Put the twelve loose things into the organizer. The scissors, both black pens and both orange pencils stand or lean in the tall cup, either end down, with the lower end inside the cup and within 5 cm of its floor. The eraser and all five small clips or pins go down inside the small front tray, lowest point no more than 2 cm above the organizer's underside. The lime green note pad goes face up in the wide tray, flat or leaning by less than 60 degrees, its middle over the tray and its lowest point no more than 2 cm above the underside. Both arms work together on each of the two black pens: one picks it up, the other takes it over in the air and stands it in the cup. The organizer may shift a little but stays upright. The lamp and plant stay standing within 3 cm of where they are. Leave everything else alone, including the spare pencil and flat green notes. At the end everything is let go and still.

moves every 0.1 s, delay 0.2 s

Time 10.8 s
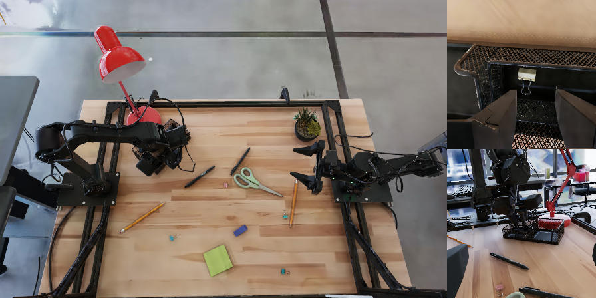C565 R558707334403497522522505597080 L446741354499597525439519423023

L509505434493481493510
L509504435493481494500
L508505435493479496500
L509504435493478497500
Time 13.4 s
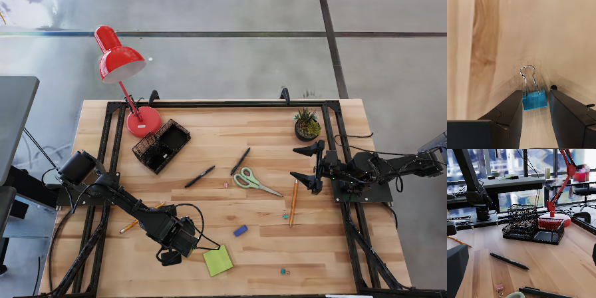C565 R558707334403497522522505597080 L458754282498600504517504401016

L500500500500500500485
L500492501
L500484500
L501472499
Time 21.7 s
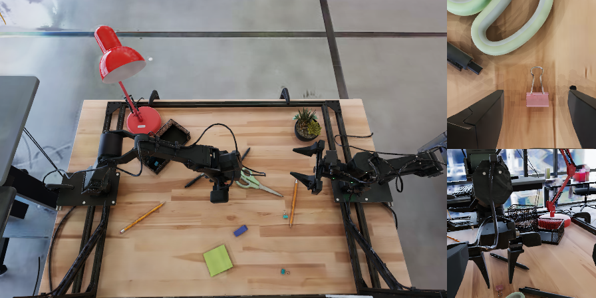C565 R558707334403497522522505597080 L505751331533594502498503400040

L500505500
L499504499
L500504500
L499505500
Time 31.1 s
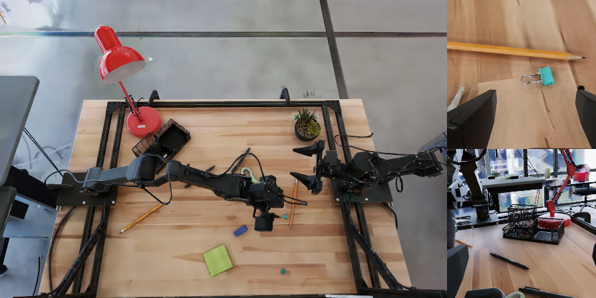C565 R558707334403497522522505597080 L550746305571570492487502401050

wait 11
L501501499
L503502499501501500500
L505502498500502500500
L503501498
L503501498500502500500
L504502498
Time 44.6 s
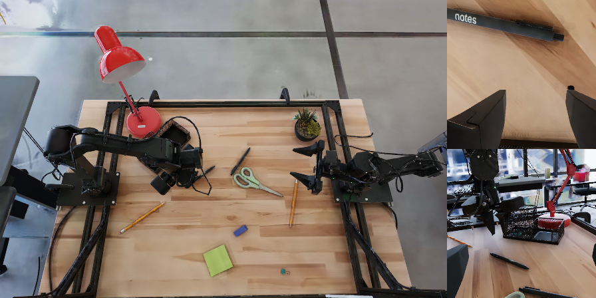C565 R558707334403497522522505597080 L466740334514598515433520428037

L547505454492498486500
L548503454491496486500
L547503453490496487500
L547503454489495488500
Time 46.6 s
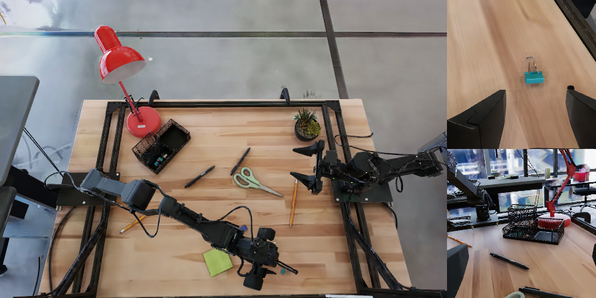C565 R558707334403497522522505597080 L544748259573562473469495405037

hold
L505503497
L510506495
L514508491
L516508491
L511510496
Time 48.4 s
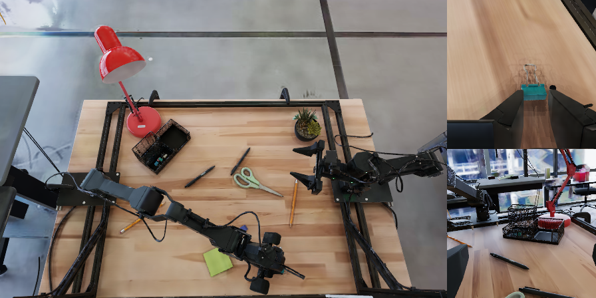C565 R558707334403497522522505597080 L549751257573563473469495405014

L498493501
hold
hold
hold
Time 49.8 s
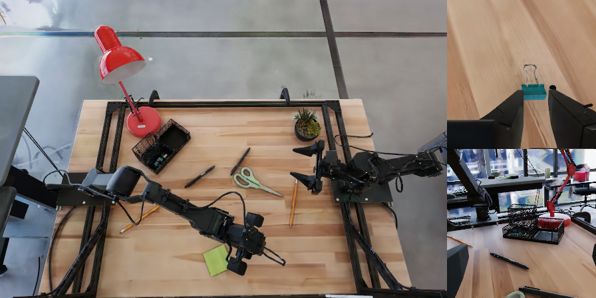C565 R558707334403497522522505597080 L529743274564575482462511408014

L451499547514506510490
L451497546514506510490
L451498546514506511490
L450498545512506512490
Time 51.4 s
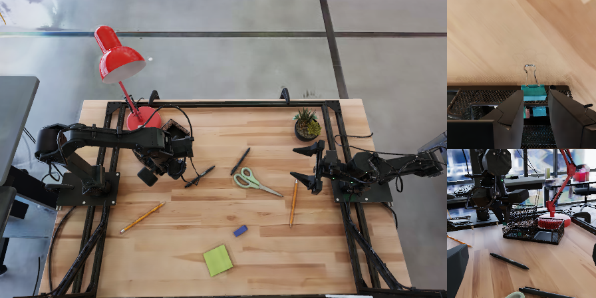C565 R558707334403497522522505597080 L449735345496599515434509425014

L488518510499498504490
L494520504
L499518501
L500515501
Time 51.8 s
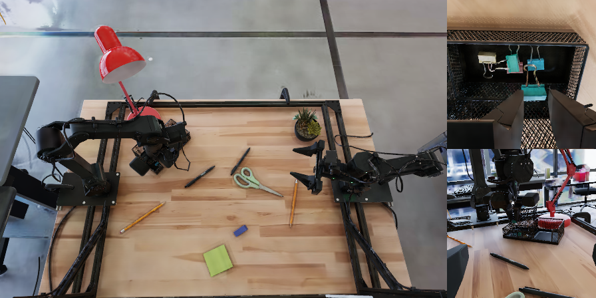C565 R558707334403497522522505597080 L439741352486598512438501421014

L500511501
L499508501
L500504501500500500514
L499502500500500500509
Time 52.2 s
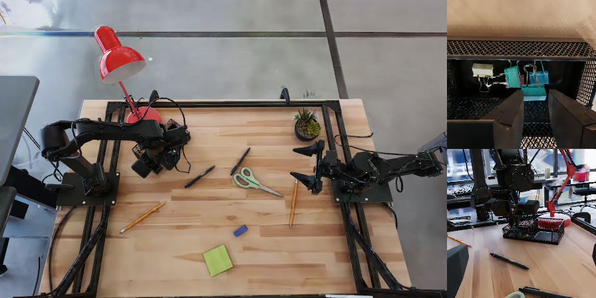C565 R558707334403497522522505597080 L439745352486598512438501421014

L499501500500500500507
hold
hold
hold
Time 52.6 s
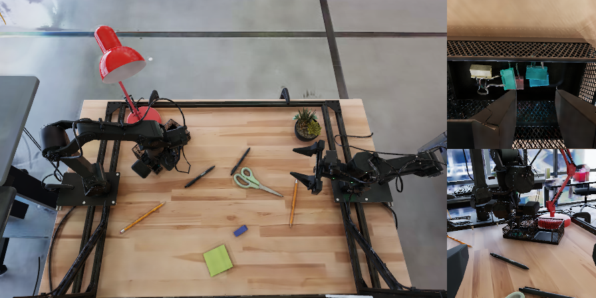C565 R558707334403497522522505597080 L439746352486598512438501421023

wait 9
L500491500
L501482500
L507473494502499499500
L514469488503498498500
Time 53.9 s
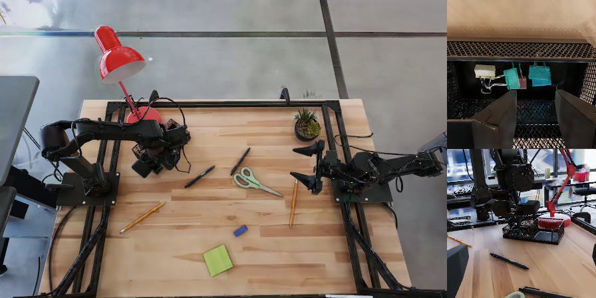C565 R558707334403497522522505597080 L440744353487598512438502421023

L530483474505494494500
L543498463507491491500
L550505456506486488521
L550505456505484487521
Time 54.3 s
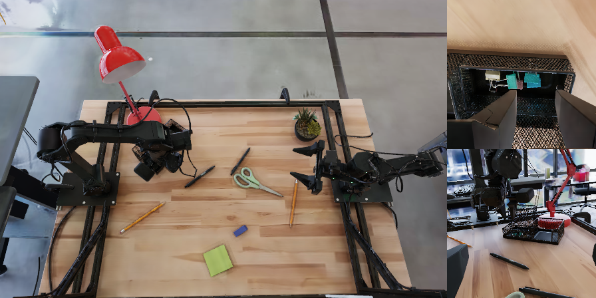C565 R558707334403497522522505597080 L450736343492598518444510418023

L550505457503481487513
L549506456501479487500
L549506457500477486500
L549505456499476485500
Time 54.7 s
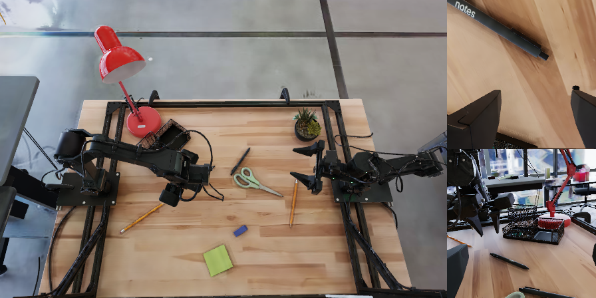C565 R558707334403497522522505597080 L470739325503597523469523408044

L550504455497474485500
L549504456496473486500
L548505457494472486500
L548505457493471486500
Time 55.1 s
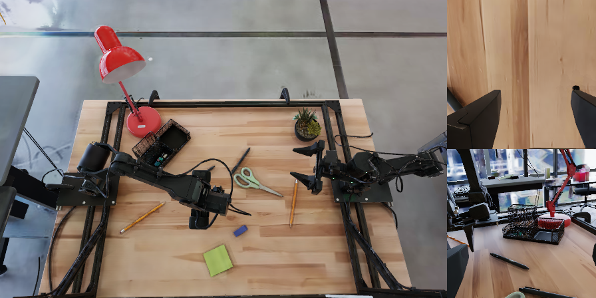C565 R558707334403497522522505597080 L488741310513596524502524403044

L547503458492471486500
L545503460492472487500
L532502471494480491500
L520501482496487494500
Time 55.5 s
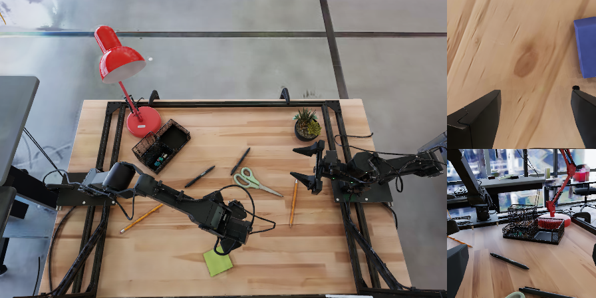C565 R558707334403497522522505597080 L509743291523595522548509413044

L510501492498495497500
L504500498
hold
hold
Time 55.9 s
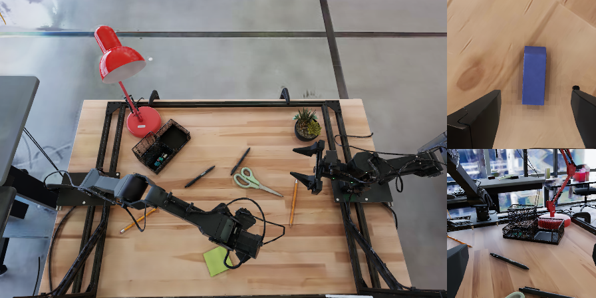C565 R558707334403497522522505597080 L514744286525594522558504418044

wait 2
L502505501
L505510502500501500500
L506517504500503501500
L508521505500503501500
L505518503
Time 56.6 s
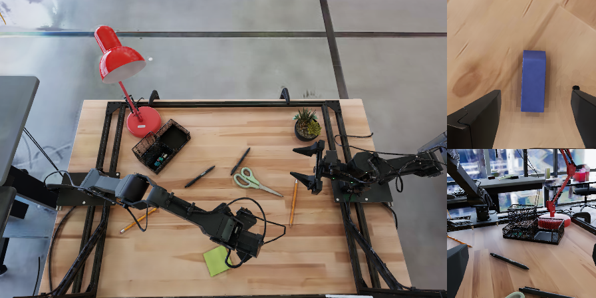C565 R558707334403497522522505597080 L516747287526594522556504417044

L501514501
L500509500
L500506499
L500502500500500500460
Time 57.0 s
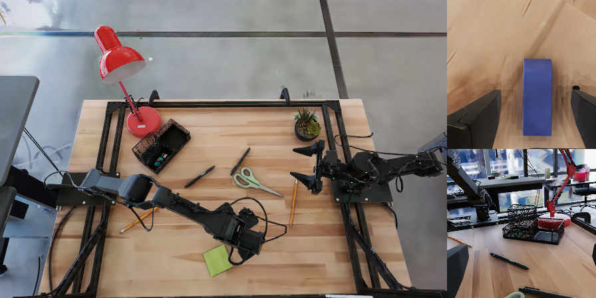C565 R558707334403497522522505597080 L517753288526594521555504416044

L499503499500501500460
L500501500500500500470
L500501501500500500482
L500499499500500500482
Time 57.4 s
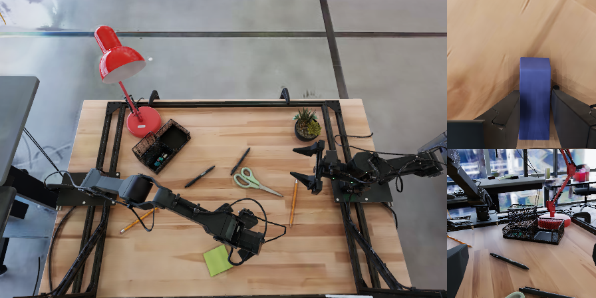C565 R558707334403497522522505597080 L517754288526594521555504416018

L500501501500500500482
L499492499
L498484499
L497472499
L496467498
L497479499
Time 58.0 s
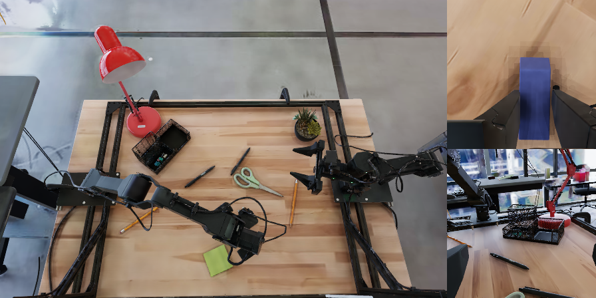C565 R558707334403497522522505597080 L517749288526594521554504416019

L500492500
hold
hold
hold
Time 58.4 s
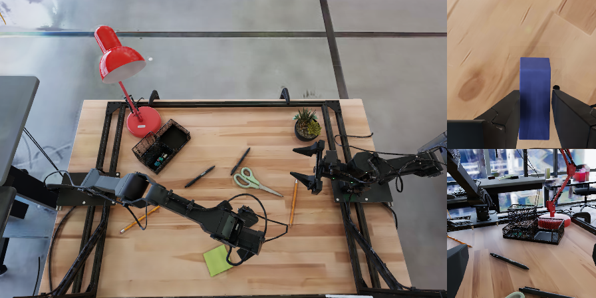C565 R558707334403497522522505597080 L516743287526594521554503416019

hold
L493500507501500501490
L487499512502501502490
L473499526503502505490
L461499538504503507490
L454499543505502508490
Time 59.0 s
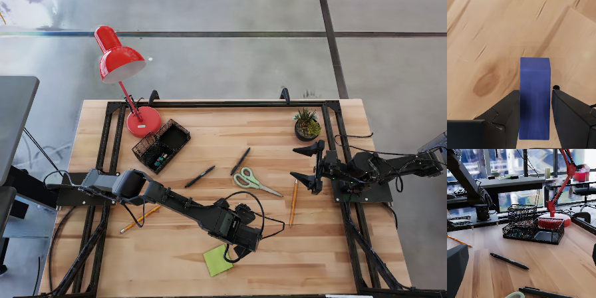C565 R558707334403497522522505597080 L510743292523595523553507416019

L454498543505502508490
L453498543504501508490
L452498543503501509490
L453498545503500509490
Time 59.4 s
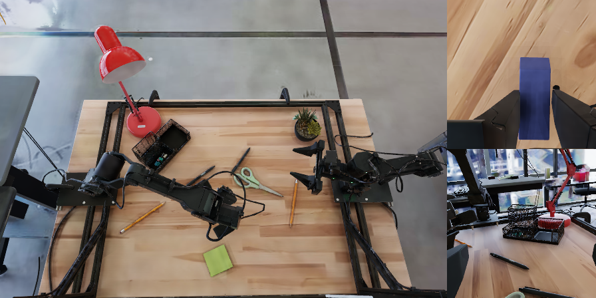C565 R558707334403497522522505597080 L492741309513595528550518415019

L453497543502499509490
L453498543502497509490
L453497543501496509490
L452497543501495509490
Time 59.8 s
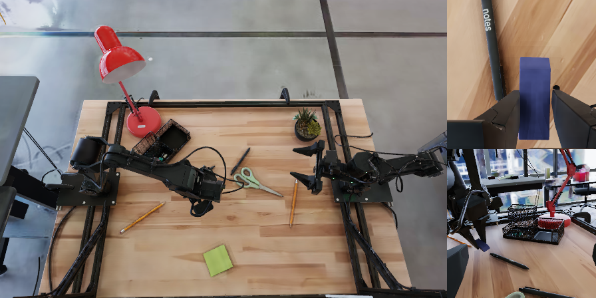C565 R558707334403497522522505597080 L473740326501595530549526417019

L452497543500493509490
L453496542499490508490
L452497542498488509490
L462503534499489507490
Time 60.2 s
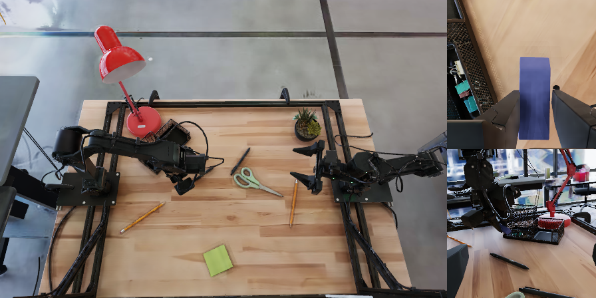C565 R558707334403497522522505597080 L456738341488595530553531421019

L471509525499492505490
L486513512499496502490
L494515505
L498512500
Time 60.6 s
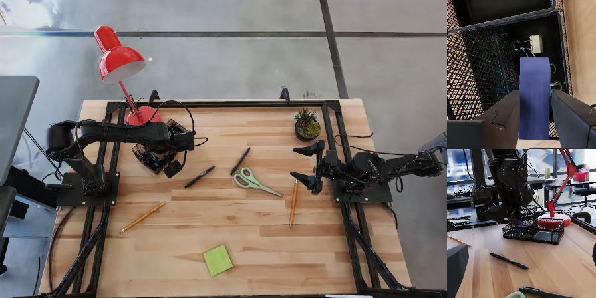C565 R558707334403497522522505597080 L442741354476594525561535428019

L499508500
L500503500500500500514
L499501499500500501509
L499500499500500501507
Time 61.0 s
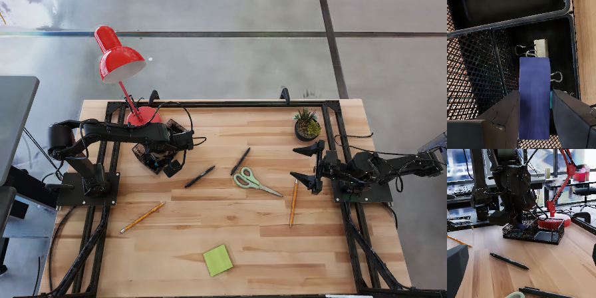C565 R558707334403497522522505597080 L442744354477594525561534428019

hold
hold
hold
hold
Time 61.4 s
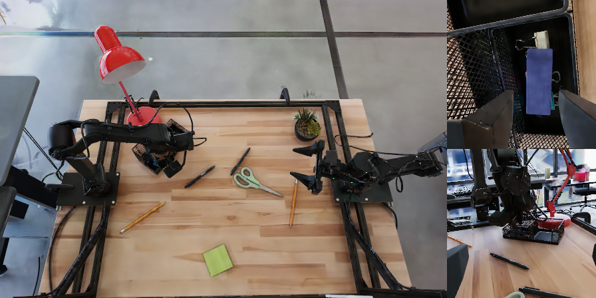C565 R558707334403497522522505597080 L442744354477594525560535428027

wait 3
L501488498500501500500
L503477496499502500500
L513481480498515499500
L522491466497526498500
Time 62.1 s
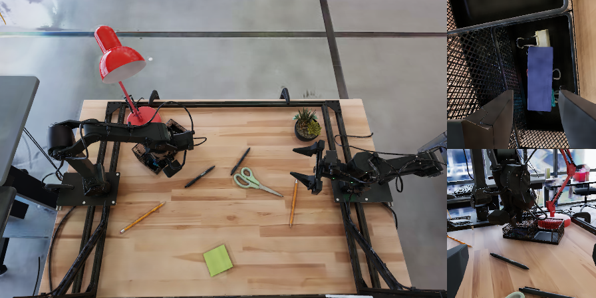C565 R558707334403497522522505597080 L443740354476594525560535427027

L528499455496534497500
L530500453495535497500
L531502449496536497540
L532503447495536498540
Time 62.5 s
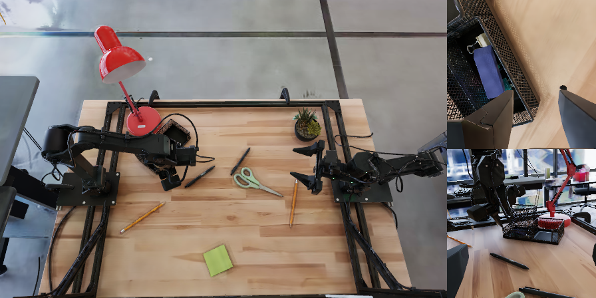C565 R558707334403497522522505597080 L450738340488595527531530410027

L533503444495535498540
L533503444496534497521
L534502442496534497509
L534501442496532497500
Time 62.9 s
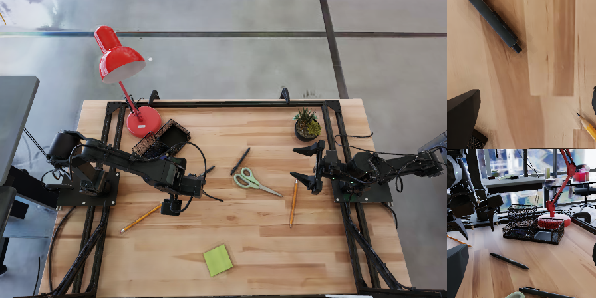C565 R558707334403497522522505597080 L465739316506597521479522405078

L534502443496530497500
L534502442496529496500
L534501442496527496500
L533501442497527496500
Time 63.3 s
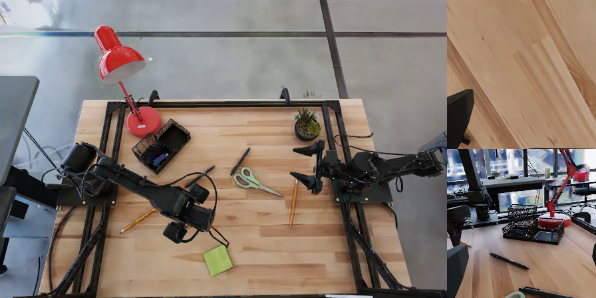C565 R558707334403497522522505597080 L479740294517598511442519421079

L532501445497525496500
L530502447497524496500
L522501462498517497500
L514501475499511497500
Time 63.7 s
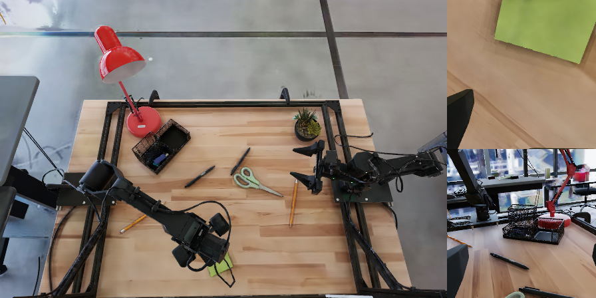C565 R558707334403497522522505597080 L492741273525597499419520445079

L506500488500505499500
L501501496
hold
hold
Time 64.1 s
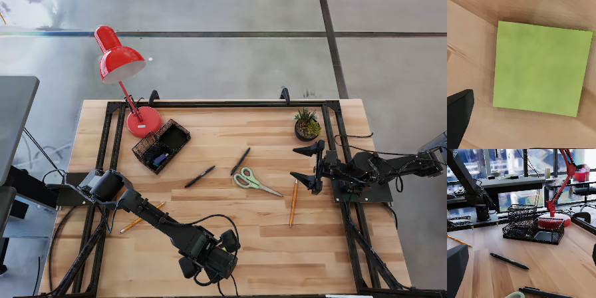C565 R558707334403497522522505597080 L496742267526596496414521453079

hold
L502508499500501500500
L502517495500504500500
L502520494500505500500
L502521495500504500500
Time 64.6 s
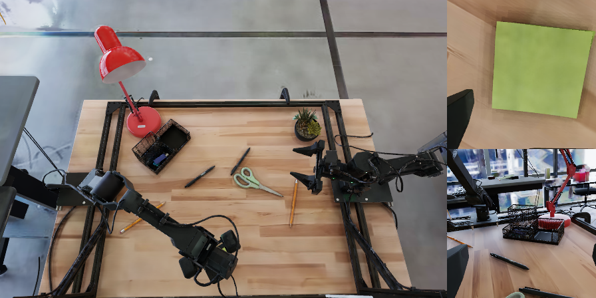C565 R558707334403497522522505597080 L496744266526596496414521454079

L503516496499502501500
L503513498499501503500
L503508499497502507500
L503506500496503511500
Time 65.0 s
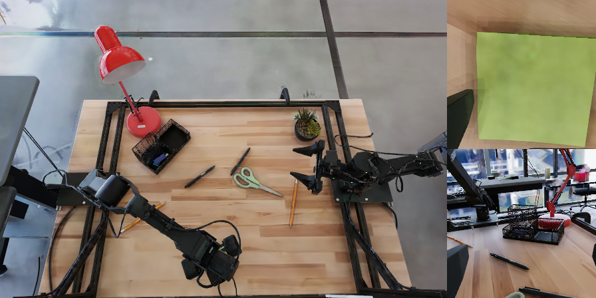C565 R558707334403497522522505597080 L497752265524597494411519458079

L502504500496502511500
L502502499496501509500
L500502499498501505500
hold
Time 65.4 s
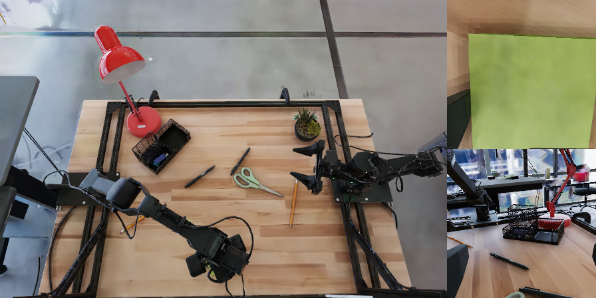C565 R558707334403497522522505597080 L498753265512599488409506460079

L500500499499501500461
L500500498499500499461
L500500498500500500472
L499502499501500501489
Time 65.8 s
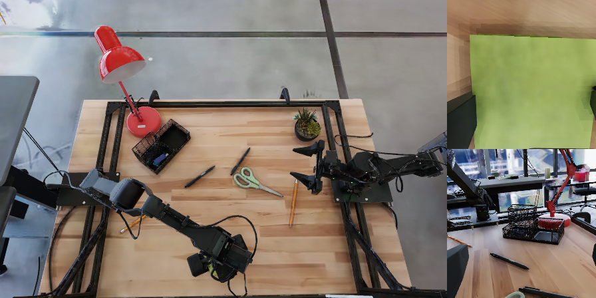C565 R558707334403497522522505597080 L499753265509599486408503460060

L500501499500500500495
hold
L499503501
L499503501
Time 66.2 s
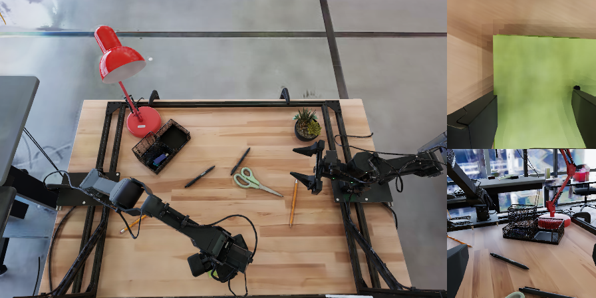C565 R558707334403497522522505597080 L499753265510599486408503460044

L499500500501500501506
L498495500
L498486500
L499479502
